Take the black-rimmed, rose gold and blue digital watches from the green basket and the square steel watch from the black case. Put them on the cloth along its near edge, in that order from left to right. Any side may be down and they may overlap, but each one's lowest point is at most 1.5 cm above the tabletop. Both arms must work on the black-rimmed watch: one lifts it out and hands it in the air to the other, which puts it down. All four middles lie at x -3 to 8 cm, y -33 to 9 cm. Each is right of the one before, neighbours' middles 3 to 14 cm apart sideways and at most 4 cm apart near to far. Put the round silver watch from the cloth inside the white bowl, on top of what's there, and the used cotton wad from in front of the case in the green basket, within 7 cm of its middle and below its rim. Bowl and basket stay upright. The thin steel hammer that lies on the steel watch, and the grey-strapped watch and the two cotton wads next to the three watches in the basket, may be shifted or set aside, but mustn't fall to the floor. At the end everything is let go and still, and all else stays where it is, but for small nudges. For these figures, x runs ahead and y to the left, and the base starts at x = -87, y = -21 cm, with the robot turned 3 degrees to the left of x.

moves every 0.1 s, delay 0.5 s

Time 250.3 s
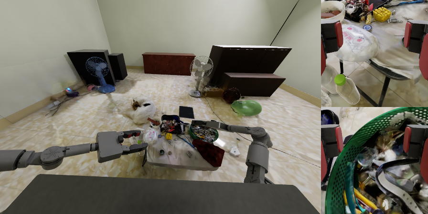C538 R598674404464564568590543508106e604623272 L465655348573550547552505415106e327572270 E500539

R504506489
R501503495
hold
hold
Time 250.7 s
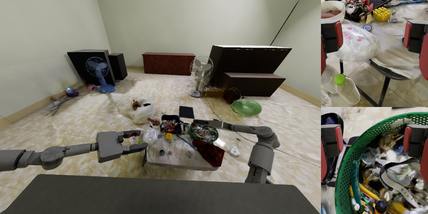C538 R599668399465564569591540508106e604624270 L465655348573550547552505415106e327572270 E500539

hold
R500500501
R500502501
R500503500
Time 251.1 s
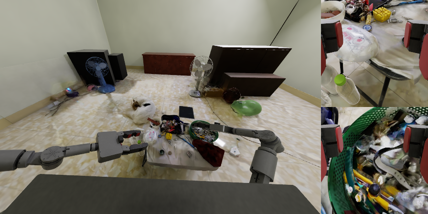C538 R601671395467565568592538508106e604627266 L465655348573550547552505415106e327572270 E500539

R500503500
R500504500
R500504500
R500503500
R500503500
R500503500
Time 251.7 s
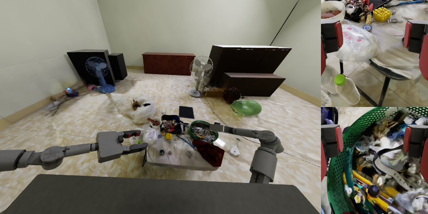C538 R601672395467565569592538508106e604627266 L465655348573550547552505415106e327572270 E500539

R500504500
R500504500
R500500500
R500500500
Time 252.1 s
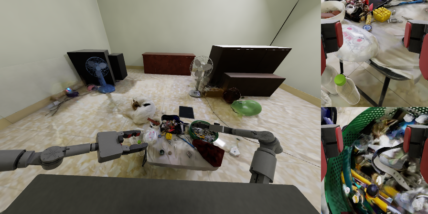C538 R601673395467565568592538508106e604627265 L465655348573550547552505415106e327572270 E500539

hold
hold
hold
R503500501
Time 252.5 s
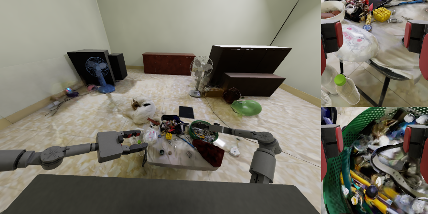C538 R601674395467564569592538509106e604627265 L465655348573550547552505415106e327572270 E500539

R505499502
R506499505500500501500
R507499508
R505499511
R503499512
R500499512
R499499512
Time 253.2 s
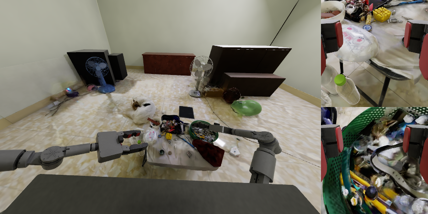C538 R601674396466564569592538509106e604627266 L465655348573550547552505415106e327572270 E500539

R498499511
R496499511
R493499510
R491499508
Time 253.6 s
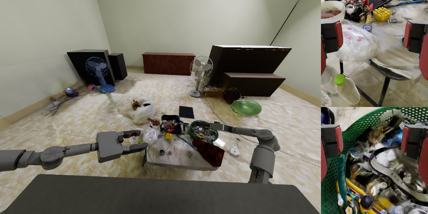C538 R603673400466564569591540509106e606625269 L465655348573550547552505415106e327572270 E500539

R490500505
R489500503
R490499502
R491499501
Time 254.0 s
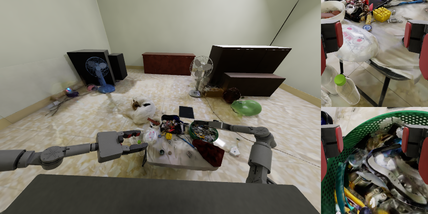C538 R603673405466564569592539508106e606623272 L465655348573550547552505415106e327572270 E500539

R496500500
hold
hold
hold
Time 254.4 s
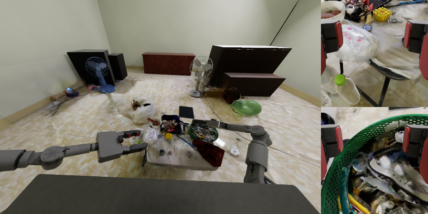C538 R599673407467564569592539508106e604623273 L465655348573550547552505415106e327572270 E500539

hold
R500495500
R500491500
R503486498
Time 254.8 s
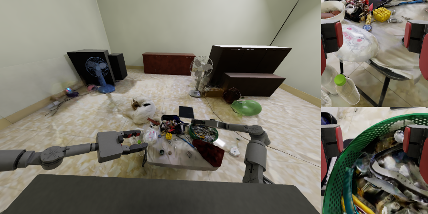C538 R598673407466564569592539508106e603623273 L465655348573550547552505415106e327572270 E500539

R506482495
R512486490
R517491486
R514495488
R509497492
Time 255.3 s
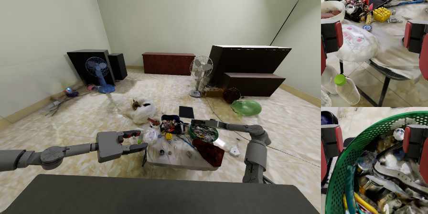C538 R597673406466565568592539508106e603623273 L465655348573550547552505415106e327572270 E500539

R504498496
R501499499
hold
hold
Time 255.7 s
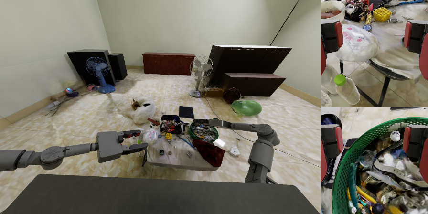C538 R601667402466565568592539509106e606623273 L465655348573550547552505415106e327572270 E500539

R497500504
R493502508501500501500
R487506513502501501500
R483507517503501500500
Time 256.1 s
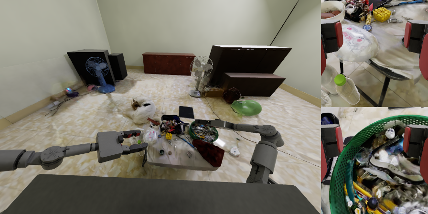C538 R603667400466565568592539508106e607623272 L465655348573550547552505415106e327572270 E500539

R487509511
R495511504
R499507501
hold
hold
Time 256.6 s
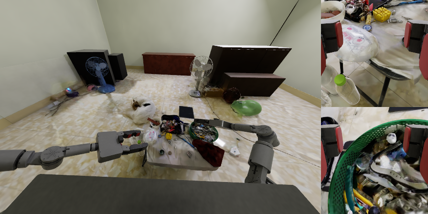C538 R601668405467563570592539508106e605623272 L465655348573550547552505415106e327572270 E500539

hold
R500501500
R500502500
R500503500
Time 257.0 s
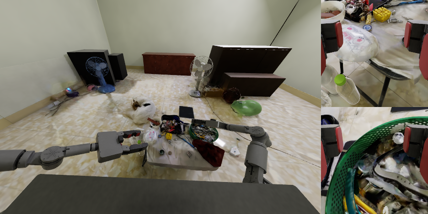C538 R598671407467562571592539509106e602624271 L465655348573550547552505415106e327572270 E500539

R500504500
R500504500
R499503500
R500503500
R500503500
R500503500
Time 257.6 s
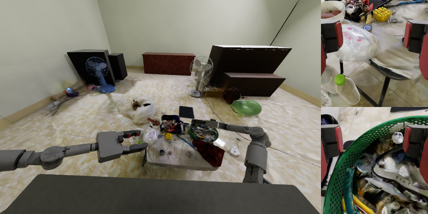C538 R598672407467562571592539509106e602624271 L465655348573550547552505415106e327572270 E500539

R500500500
R500500500
hold
hold
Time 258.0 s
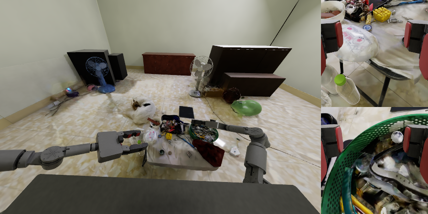C538 R598673407467562571592539509106e602624271 L465655348573550547552505415106e327572270 E500539

hold
R502500499
R505500499
R507500498
R509499497
R510499498
R510500498
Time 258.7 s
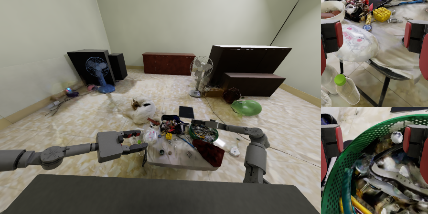C538 R598673407467562571592539509106e602624271 L465655348573550547552505415106e327572270 E500539

R509500499
R507499500
R503499500
hold
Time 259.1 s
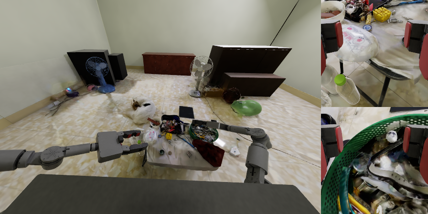C538 R600673406466562571592539510106e604624271 L465655348573550547552505415106e327572270 E500539

R500495500
R500490500
R497485499
R495482499501499500500
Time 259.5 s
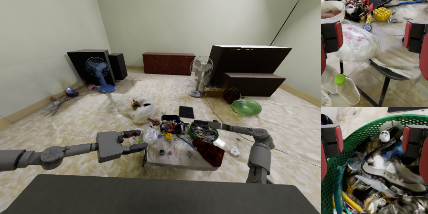C538 R603674406466562571592539509106e606624271 L465655348573550547552505415106e327572270 E500539

R489484497505495501500
R484489495508492502500
R487494496506494502500
R491496497504496501500
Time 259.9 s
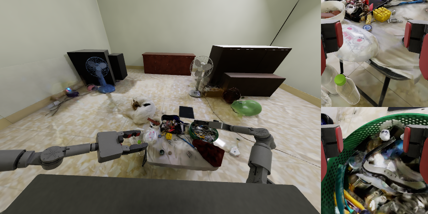C538 R604672405466562570591540509106e606624271 L465655348573550547552505415106e327572270 E500539

R496497499
Re496499502
Re496499502
hold
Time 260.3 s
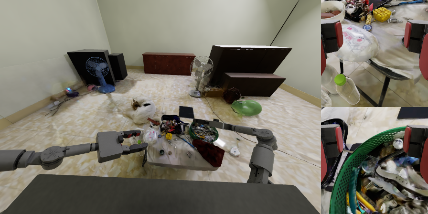C538 R598666404460557572590539518106e606624270 L465655348573550547552505415106e327572270 E500539

hold
hold
hold
hold
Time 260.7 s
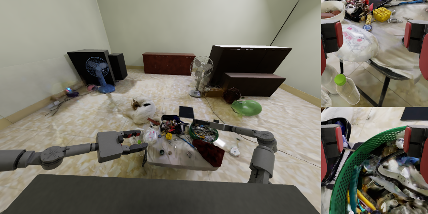C538 R598666403459555573589539521106e606625269 L465655348573550547552505415106e327572270 E500539

R495501501
R491503502
R483506503501501500500
R476508505502502501500
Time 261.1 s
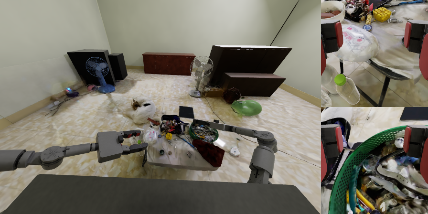C538 R598666403459555573589540521106e606625269 L465655348573550547552505415106e327572270 E500539

R477510504
R485510503501500500500
R492509501
R497510500
R499509500
